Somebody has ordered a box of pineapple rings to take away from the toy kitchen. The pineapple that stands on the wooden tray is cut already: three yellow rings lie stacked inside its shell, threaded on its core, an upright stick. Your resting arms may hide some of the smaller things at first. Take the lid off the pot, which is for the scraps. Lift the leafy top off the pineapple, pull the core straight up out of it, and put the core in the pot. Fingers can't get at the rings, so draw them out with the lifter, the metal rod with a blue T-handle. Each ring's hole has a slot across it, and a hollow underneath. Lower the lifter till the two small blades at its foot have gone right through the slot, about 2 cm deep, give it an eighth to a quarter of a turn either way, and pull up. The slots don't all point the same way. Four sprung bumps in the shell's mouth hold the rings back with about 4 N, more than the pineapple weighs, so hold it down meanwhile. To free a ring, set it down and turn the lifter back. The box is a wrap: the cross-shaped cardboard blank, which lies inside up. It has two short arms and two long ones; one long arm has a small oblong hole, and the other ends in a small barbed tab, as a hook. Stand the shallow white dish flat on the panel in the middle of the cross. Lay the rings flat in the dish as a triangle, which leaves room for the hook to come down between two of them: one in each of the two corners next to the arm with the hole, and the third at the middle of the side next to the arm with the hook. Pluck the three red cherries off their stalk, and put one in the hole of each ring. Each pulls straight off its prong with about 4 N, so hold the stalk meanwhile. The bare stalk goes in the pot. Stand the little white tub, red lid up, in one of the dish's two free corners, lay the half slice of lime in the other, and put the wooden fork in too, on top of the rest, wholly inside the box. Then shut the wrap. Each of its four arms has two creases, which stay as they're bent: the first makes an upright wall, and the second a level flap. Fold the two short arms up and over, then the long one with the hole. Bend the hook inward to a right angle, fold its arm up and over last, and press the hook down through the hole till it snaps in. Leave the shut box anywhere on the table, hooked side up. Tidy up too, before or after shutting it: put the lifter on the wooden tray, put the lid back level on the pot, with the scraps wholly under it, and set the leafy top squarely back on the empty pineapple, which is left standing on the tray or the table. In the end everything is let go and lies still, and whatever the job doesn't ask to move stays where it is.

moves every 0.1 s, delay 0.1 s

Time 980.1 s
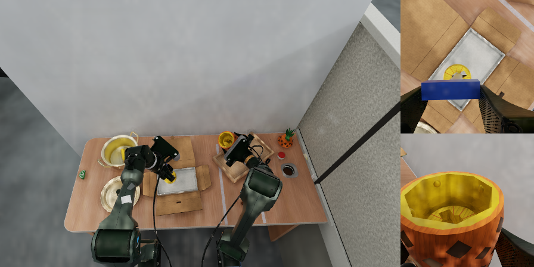C556 R533724393453534582560444557082 L466709349522595524573500432056

L491511490495502503490
L490512490495502503490
L491511490495502503490
L494509491496502502490
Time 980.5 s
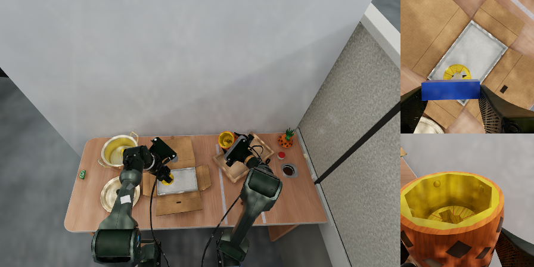C556 R533724393453534582560444557082 L463710348520596522571501430056

L496508492496501502490
L498508493496501501490
L498507493496500501490
L499507493496500501490
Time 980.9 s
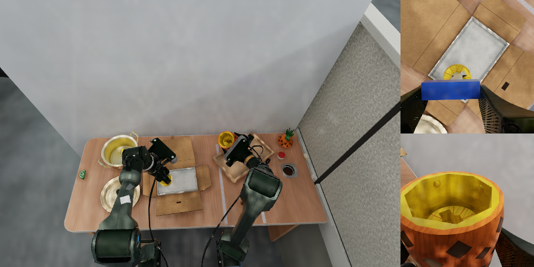C556 R533724393453534582560444557082 L462710347519596521571502429056

L499507493496500501490
L499506494497500501490
L500504496
L500502498
